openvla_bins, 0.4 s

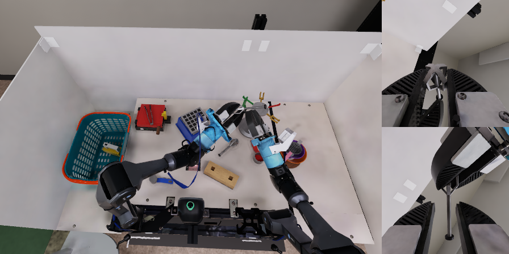R 214 -46 697, -37 -92 14, -59 12 -80, 34. L 170 -65 719, 71 -69 12, -50 -62 -61, 28. Camera 1077, -1 -50 -86

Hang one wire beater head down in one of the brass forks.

124 117 130 128 128 128 91 128 128 128 128 128 128 0
